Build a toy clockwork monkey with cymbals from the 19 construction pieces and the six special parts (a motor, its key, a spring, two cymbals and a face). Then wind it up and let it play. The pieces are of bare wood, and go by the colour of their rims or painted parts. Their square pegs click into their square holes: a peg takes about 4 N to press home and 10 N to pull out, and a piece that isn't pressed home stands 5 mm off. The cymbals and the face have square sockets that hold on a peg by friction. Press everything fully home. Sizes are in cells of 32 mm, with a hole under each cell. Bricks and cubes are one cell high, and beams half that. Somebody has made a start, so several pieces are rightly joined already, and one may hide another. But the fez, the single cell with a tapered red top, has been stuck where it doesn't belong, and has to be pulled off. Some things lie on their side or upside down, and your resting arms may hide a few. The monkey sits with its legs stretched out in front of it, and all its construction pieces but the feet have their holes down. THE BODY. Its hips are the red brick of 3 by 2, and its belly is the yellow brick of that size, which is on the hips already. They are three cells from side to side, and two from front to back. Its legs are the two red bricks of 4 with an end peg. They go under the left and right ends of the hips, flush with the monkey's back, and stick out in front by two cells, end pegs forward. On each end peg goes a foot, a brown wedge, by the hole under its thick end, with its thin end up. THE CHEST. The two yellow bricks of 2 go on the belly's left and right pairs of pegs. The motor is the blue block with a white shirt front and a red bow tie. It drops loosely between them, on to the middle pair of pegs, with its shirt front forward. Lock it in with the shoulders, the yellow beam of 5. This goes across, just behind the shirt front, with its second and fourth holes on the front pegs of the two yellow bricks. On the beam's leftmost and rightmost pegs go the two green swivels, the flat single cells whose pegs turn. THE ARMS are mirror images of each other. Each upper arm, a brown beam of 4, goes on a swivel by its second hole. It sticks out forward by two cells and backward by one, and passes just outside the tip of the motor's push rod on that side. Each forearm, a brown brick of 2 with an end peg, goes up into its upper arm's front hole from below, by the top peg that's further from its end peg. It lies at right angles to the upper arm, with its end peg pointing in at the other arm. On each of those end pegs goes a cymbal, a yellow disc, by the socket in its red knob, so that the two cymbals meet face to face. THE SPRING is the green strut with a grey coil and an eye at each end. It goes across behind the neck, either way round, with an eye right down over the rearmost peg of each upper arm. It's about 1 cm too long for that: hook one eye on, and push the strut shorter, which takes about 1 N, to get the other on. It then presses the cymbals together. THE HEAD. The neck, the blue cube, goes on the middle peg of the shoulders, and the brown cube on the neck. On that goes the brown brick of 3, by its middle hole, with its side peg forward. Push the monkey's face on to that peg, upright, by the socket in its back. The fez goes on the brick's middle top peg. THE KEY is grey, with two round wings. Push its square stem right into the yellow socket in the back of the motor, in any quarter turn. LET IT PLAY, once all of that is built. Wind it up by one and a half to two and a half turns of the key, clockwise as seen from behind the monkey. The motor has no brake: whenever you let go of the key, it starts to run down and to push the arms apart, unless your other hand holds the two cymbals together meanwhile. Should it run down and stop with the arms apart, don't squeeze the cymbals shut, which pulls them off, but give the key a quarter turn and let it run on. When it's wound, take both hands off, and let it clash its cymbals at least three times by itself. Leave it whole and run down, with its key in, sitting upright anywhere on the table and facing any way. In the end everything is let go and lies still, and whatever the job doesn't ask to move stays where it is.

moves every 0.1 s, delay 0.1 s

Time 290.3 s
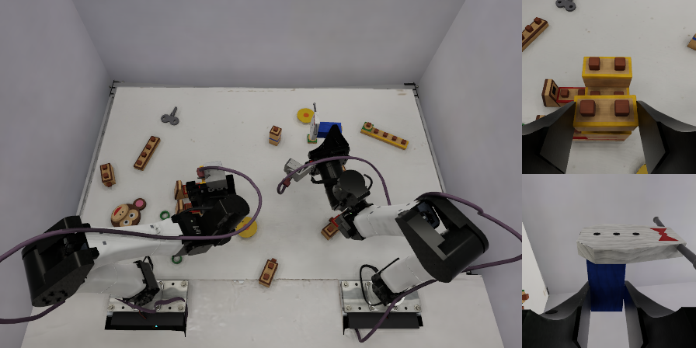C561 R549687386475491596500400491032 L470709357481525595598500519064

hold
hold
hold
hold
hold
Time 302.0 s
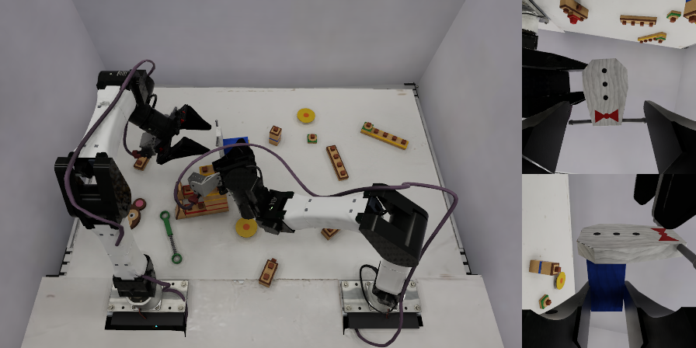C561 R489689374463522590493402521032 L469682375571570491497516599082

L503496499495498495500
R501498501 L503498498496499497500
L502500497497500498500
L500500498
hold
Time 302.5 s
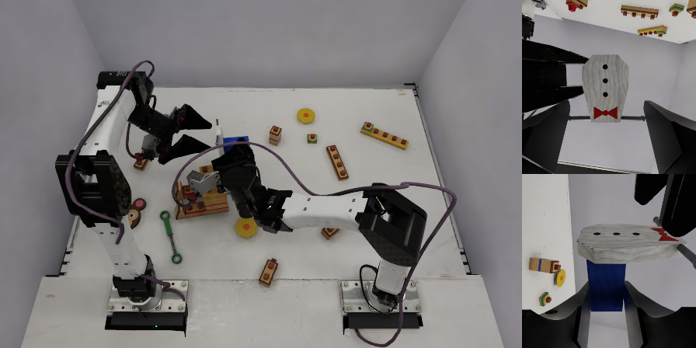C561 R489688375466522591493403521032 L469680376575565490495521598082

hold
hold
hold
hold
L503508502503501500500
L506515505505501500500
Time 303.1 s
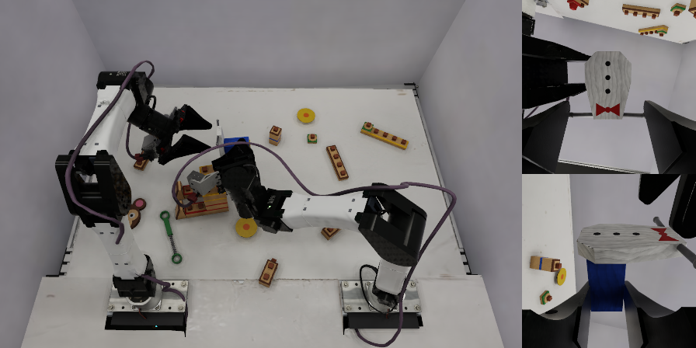C561 R489689375466523591493403522032 L469681375575565489495522597082

L510518504505501500500
L513513505506501500500
L513505504506501500500
L514501503506501500500
L513499502505500500500
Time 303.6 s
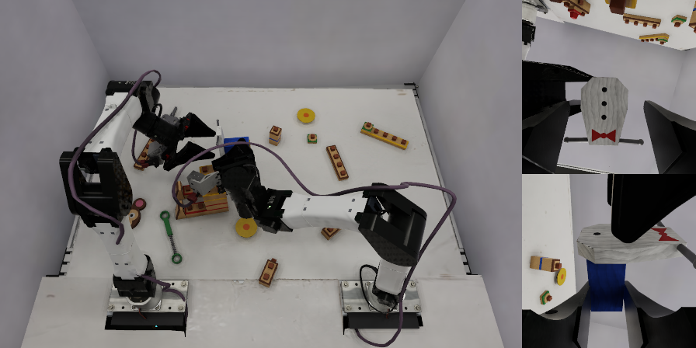C561 R489689375466523591493403522032 L472688375575565488496523597082

L510498501505500500500
L511496500505500500500
L511495500506500500500
L511494500506500500500
L511493498505500500500
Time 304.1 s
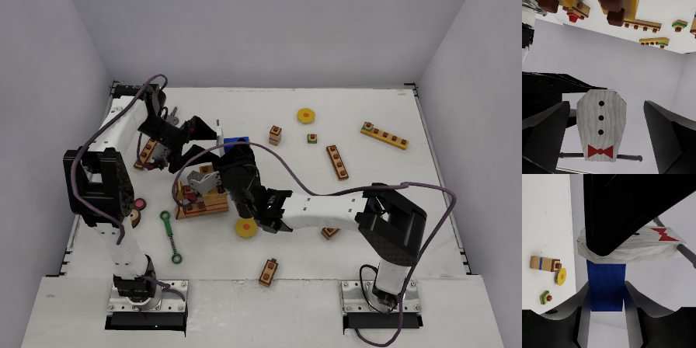C561 R489689375466523591493403522032 L474692375575565487496524597082

L510492497505501500500
L508491497505501500484
L507490498505501499484
L505489499506500499488
L505489499506500499500
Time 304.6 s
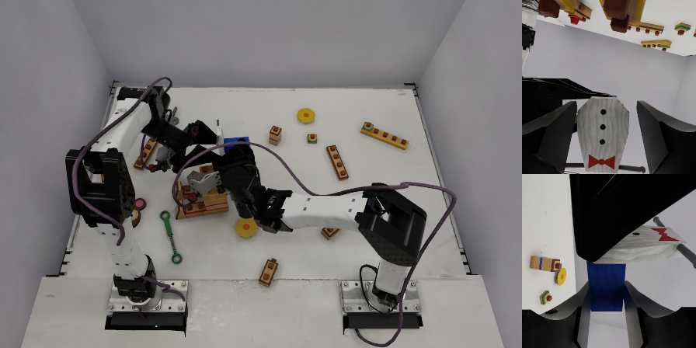C561 R489689375466523591493403522032 L475693374574565486496525597066

L505488500506500499500
L505487500506500499500
L504487500505500499500
L503491500504500500500
L502497501502500500460
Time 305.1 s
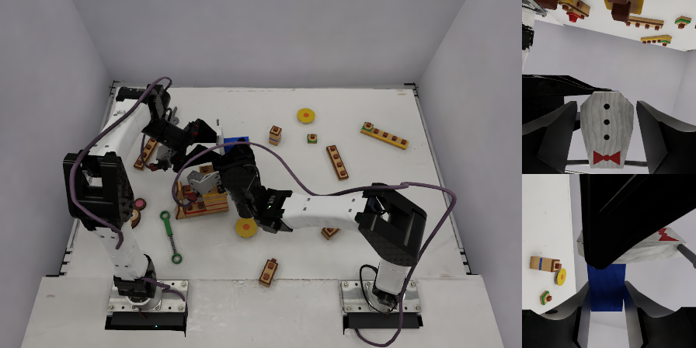C561 R489689375466523591493403522032 L476690374575565489496521598066

L501500502500500500460
L500501500500501500460
L500501499499501500460
L500501499499501500460
hold
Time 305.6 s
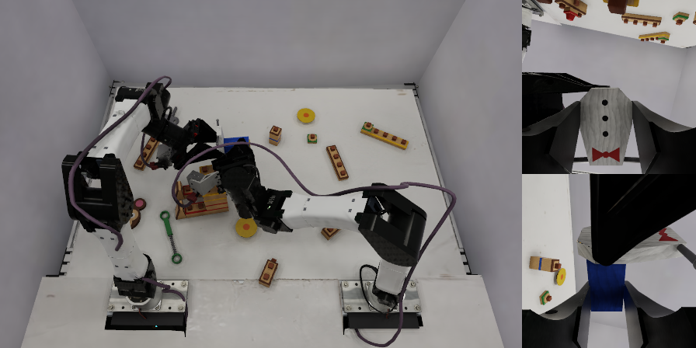C561 R489689375466522591493403521032 L477690374575566490496519598055

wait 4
R500500500500500499514
R500501500500500499514
R500501500500500499514
hold
R501503500 L500500502
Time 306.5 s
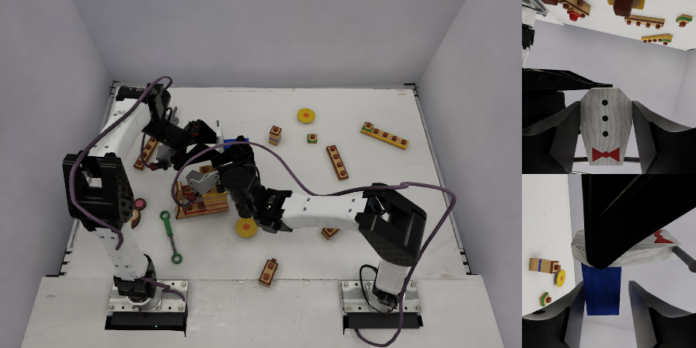C561 R489688375465522591494402521045 L476690373575566488497521598055

R501503500 L500500503
R501502500 L500500503
R505500491 L500500502
R508498482 L500500502
R509498468499498498500 L500500502
R512497457498497497500 L500500502
R503503457495492496500 L490501500501499500490
R493509461493488496500 L480502499502498500490
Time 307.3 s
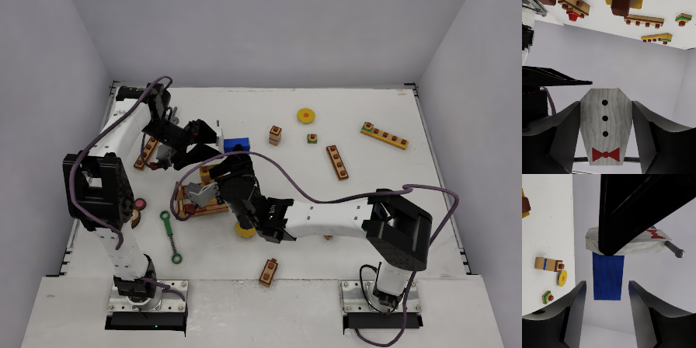C561 R487687364460523588491403521045 L477690374575566489497520598055

R493514474493490495500 L479503498
R490521476492489493500 L469506493502497501490
R489522474491488493500 L462509487503497502490
R487521472491487494500 L458509482503498502490
R485520469491486494500 L458510476507497503490
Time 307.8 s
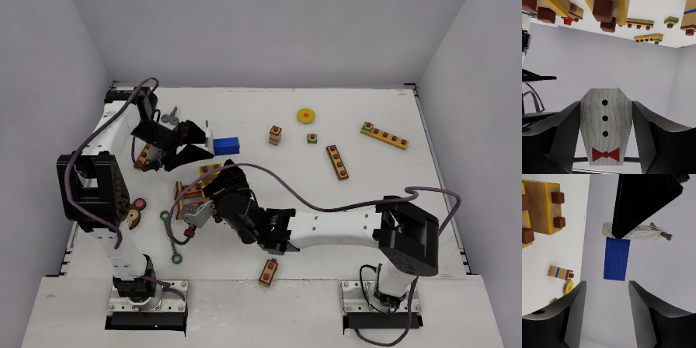C561 R481691355449532580481405526045 L466693375576565495492517598055

R485518469491486495500 L463513470511497505490
R487516472491487495500 L469517466511497506490
R491513476492489496500 L485518472512497506490
R494510481494492497500 L496518481512498506490
R496506484495494498500 L505519485510498506490
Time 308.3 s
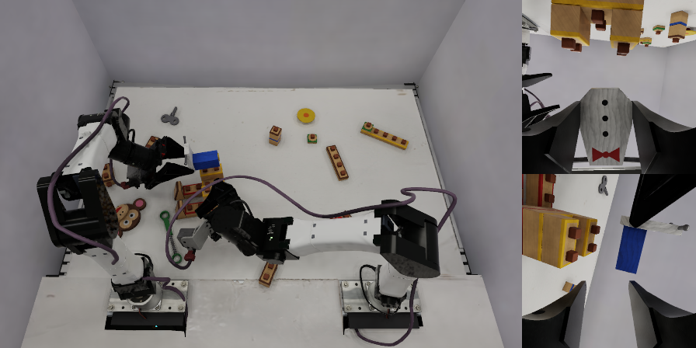C561 R476697346440542568471409530045 L456698365574567506486507599055

R497503486495495499500 L507516489508498506490
R499502490496497499500 L504511494505498505490
R500499493497498500500 L500511498503498504490
R501497496 L497513500501498503490
R501497496 L497516498499498503490
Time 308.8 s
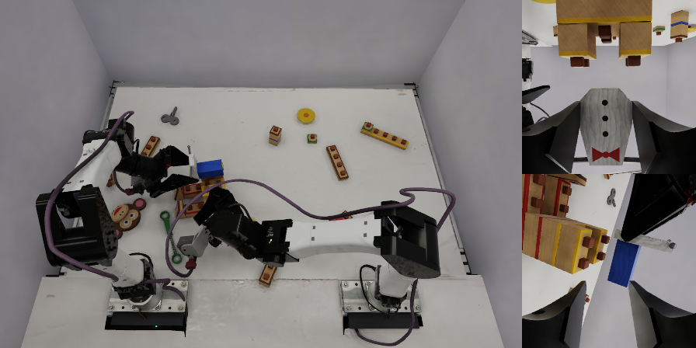C561 R475699344438545564468411531045 L459701363573568511486498599055

R502496497 L497517497498498503490
R502496497 L497517497498498503490
R502496497 L497518497498498503490
R501495498 L497516496497498503490
R501494499 L497514496497498502490
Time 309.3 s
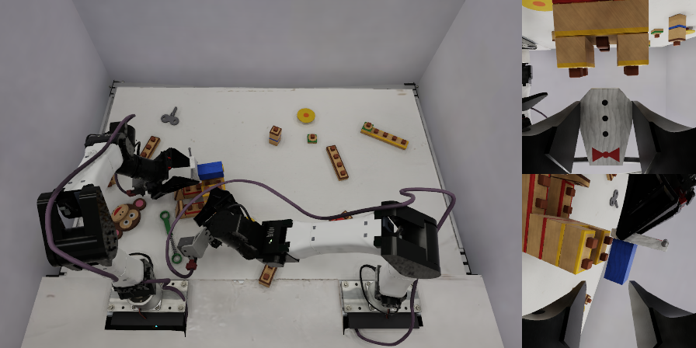C561 R475699343438546564467411532045 L459704363572568512486497599055

R501495500 L497512497497498502490
R500497500 L498511496497498502490
L498510496496498502490
L497510496496498502490
L498508496497499502490
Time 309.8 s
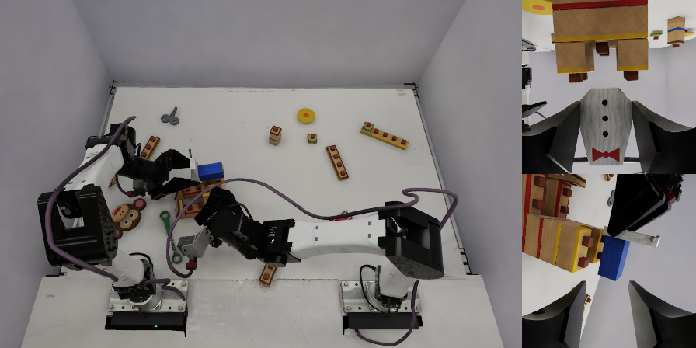C561 R475697343437545564469411532045 L459705362572568512485498599055

L498506498
L498504499
L499502500
hold
hold
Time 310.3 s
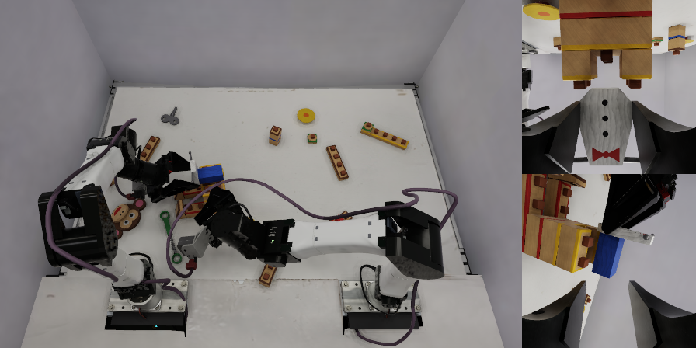C561 R475697343437545564469411532045 L458707362571570511485499599055

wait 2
L499501500
L498503501500499500490
L498504501
L498505501
L497504502
L497504502501499501490
